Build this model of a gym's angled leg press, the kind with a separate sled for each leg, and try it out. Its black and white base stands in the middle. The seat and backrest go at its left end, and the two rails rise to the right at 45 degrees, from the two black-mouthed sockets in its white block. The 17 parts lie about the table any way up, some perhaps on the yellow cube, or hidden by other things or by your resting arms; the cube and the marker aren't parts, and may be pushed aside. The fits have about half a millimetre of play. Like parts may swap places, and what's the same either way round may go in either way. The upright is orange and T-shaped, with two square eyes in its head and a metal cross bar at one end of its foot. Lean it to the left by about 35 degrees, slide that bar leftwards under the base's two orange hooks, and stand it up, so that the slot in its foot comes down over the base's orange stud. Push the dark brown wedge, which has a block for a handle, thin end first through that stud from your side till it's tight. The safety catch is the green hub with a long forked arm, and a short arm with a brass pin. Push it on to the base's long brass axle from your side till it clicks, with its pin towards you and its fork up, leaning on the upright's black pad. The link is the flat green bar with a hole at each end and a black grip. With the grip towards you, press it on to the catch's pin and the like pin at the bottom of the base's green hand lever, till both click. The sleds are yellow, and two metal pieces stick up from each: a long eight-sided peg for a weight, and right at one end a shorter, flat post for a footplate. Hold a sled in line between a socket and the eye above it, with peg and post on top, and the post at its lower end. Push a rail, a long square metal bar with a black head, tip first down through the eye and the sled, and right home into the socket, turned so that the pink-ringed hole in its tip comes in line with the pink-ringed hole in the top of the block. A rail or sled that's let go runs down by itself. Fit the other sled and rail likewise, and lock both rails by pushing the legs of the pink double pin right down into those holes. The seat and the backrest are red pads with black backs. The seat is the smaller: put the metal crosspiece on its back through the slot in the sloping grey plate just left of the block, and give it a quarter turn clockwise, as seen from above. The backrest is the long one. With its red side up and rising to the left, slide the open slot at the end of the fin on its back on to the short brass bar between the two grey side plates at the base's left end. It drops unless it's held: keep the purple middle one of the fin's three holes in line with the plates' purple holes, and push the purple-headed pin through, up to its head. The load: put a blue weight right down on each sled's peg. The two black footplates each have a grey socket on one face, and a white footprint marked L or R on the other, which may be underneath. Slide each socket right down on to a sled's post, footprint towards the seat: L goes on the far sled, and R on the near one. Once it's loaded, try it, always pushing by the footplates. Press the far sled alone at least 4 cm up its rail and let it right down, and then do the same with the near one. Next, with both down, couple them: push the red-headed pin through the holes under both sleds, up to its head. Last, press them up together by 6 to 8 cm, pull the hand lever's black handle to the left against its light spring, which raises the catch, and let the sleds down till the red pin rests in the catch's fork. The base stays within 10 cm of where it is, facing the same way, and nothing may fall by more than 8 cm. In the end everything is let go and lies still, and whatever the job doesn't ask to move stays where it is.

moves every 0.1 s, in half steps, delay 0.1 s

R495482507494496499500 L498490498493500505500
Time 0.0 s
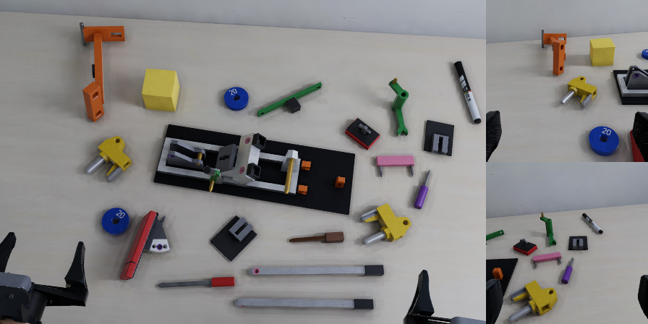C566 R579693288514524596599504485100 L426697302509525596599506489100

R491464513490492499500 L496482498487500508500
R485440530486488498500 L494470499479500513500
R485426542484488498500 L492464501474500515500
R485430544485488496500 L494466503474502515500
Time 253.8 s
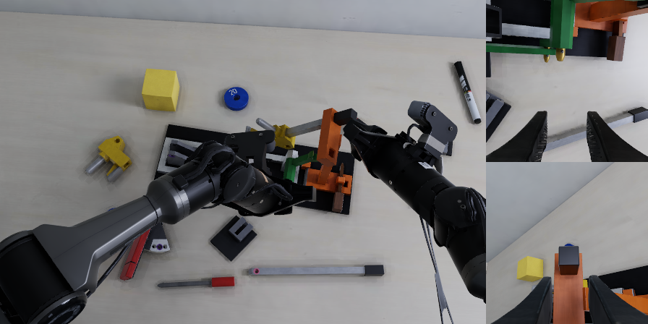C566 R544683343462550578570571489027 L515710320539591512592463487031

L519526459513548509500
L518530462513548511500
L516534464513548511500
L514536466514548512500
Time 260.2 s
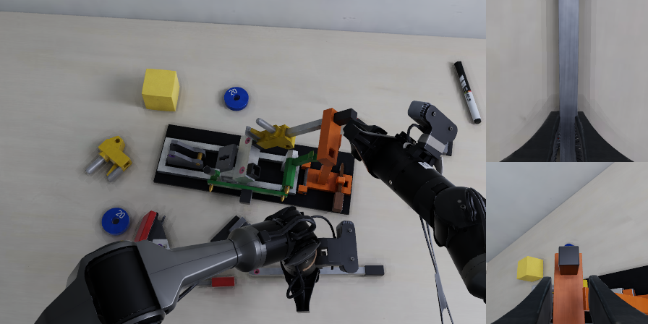C566 R544683343462550578570571489027 L528736300520598500501500400012

L500500500500500500489
L498500500500500500489
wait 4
R508500503498504502500 L500476500
R519502506496508504500 L500454498
R525502507496510504500 L491430505499506492490
R527500507496510504500 L486406514500512482490
R521500508498510504500 L486406518501514478490
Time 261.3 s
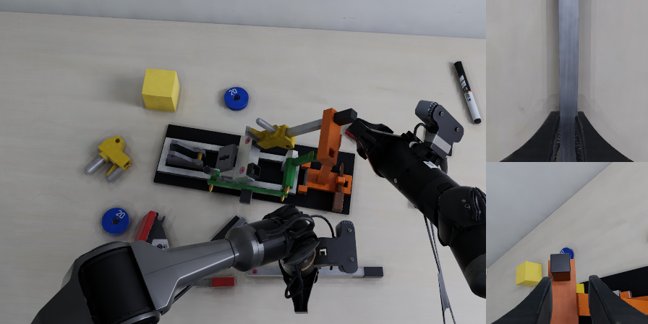C566 R547683343464550579568572485027 L527732299521598499499499400012

R519500508498508504500 L480406520505514473490
R521500508498508504500 L476408519505516471490
R523500507499510506500 L476406519507516471490
R523502507499512508506 L479400523510516469490
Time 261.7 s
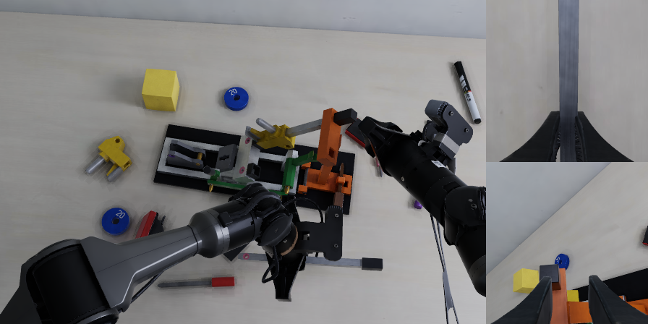C566 R551683344467551580567572482027 L523719302533594496490500401012

R523502507499512508506 L479400525512514466490
R527504507497512506500 L479400525512514466490
R535502508497514506500 L481400526512512466490
R541502509497516506500 L483398528512510466490
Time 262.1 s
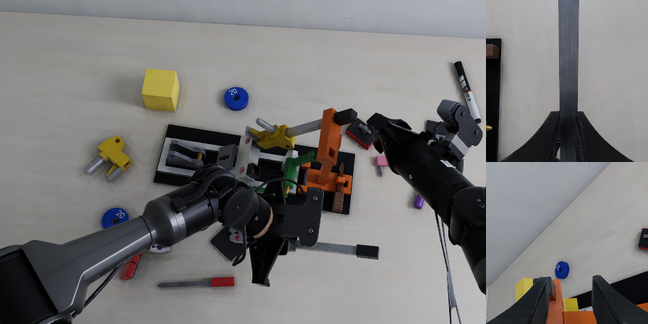C566 R554683345469550581562575478032 L519705305548588497482507402012

R541502509499516506500 L485404526512510468490
R561480505505522509500 L492404531513508470490
R583460500510526513500 L498402534511508471490
R573436491516520512500 L506416536507506475490
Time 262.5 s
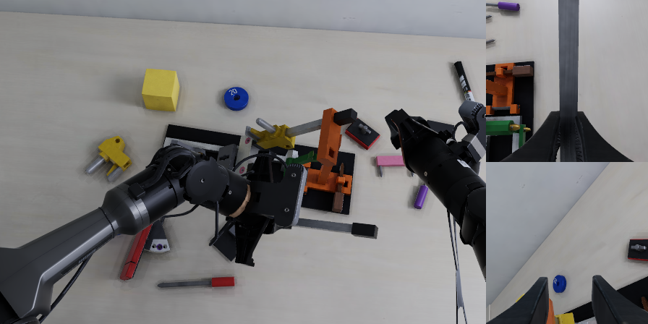C566 R563681346476548584557577472032 L517692311561579500480516403012

R550422482519510508500 L512426533506502479490
R528416479521502506500 L513438527504500483490
R511414473522496501500 L513454523501498488490
R500412466524492497500 L511464521499498492490
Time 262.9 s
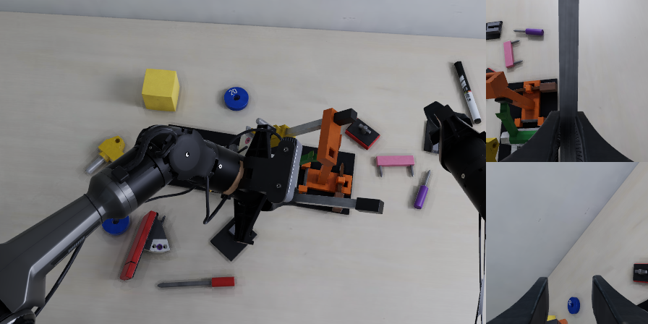C566 R572670343480539590551582476032 L518683316569572502481522404012

R494410462525488493500 L511472521499496494490
R479420456523480489500 L511474521497496494490
R464430450519474488500 L511474521497494492490
R460442454515474488500 L510476519495494495490
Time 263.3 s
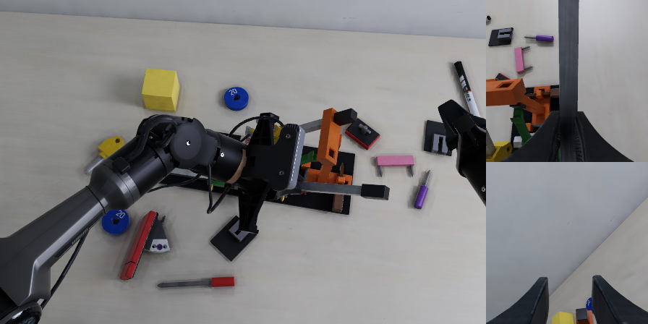C566 R571658336475528593554583490032 L520680319571571504482523404012

R450460450511470487500 L513476521495492495490
R446472448507468489500 L513476523493492495490
R450482456505472489500 L508478519495492495490
R457498461499476492500 L508480519495492495490
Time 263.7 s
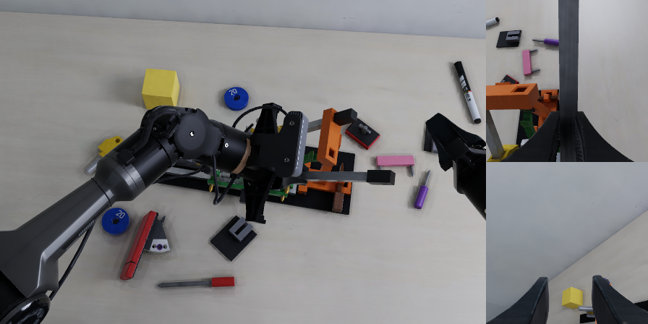C566 R563651328461525589559581504032 L522679323572569505486521403012

R464508466495480495500 L508480519495492495490
R468512470494484497500 L508478519495492495490
R477512479494488501500 L506478515495494495490
R482512482494490501500 L506478513497496494490
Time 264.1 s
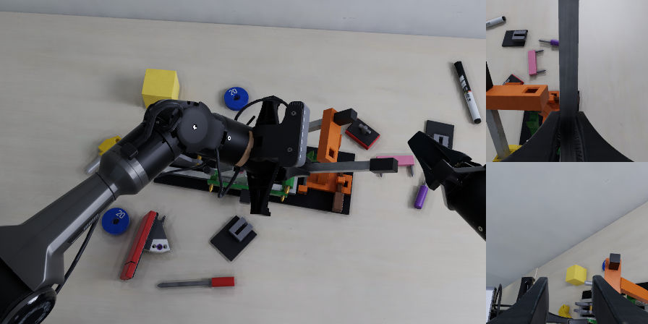C566 R557652322452527584561578510032 L523678325572569506489520403012

R484512486492492501500 L506480513498496496490
R486512486492494501500 L507480511496496496490
R486512488494494501500 L505482509496496496490
R487510489494494501500 L503482510498496496490
